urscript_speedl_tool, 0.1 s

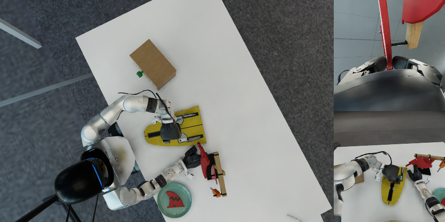R 159 935 -164, 26 -89 38, 92 35 18, 6, tips -20 75 119, -21 96 120, -53 48 55. L 13 981 -58, -1 100 -1, -17 -1 -99, 16, tips 23 70 120, 27 103 117, 58 47 55. Camera 1049, 0 100 4, 100 0 0

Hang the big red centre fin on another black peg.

speedl(in_tool([0.005, 0.022, 0.007, -0.03, 0.03, -0.02]), a=5) # right
rq_move(255) # right
set_thumb([0.000, 0.000, 0.000]) # right
set_index([0.000, 0.000, 0.000]) # right
set_middle([0.000, 0.000, 0.000]) # right
speedl(in_tool([0.000, 0.000, 0.000, 0.00, 0.00, 0.00]), a=5) # left
rq_move(255) # left
set_thumb([0.000, 0.000, 0.000]) # left
set_index([0.000, 0.000, 0.000]) # left
set_middle([0.000, 0.000, 0.000]) # left
